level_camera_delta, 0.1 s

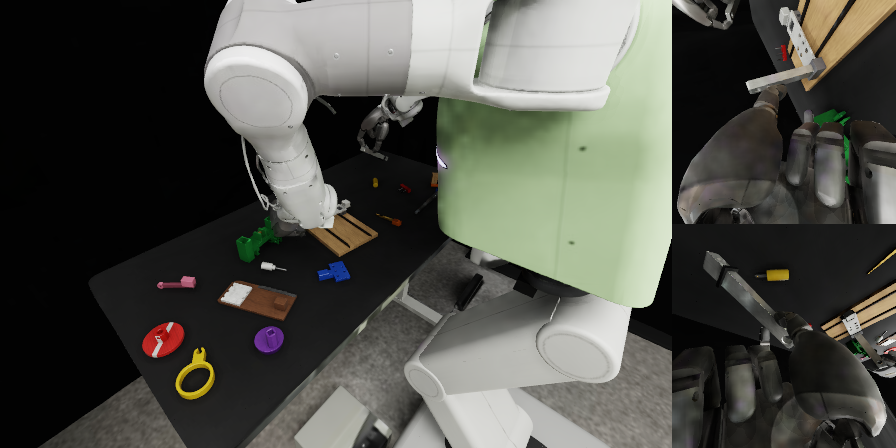R 128 431 1088, 3 100 4, 66 1 -75, 20, tips -43 -82 195, -42 -109 196, -24 -79 96, -4 -83 91, 16 -88 80. L -101 457 709, 31 56 77, -81 58 -9, 48, tips -48 67 199, -48 125 199, -25 76 99, -5 79 94, 14 82 85. Camera 564, 0 57 82, 100 0 0

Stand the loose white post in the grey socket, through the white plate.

R498498498499500502480t500500500i500500500 L500500500500500500499t500500500i500500500
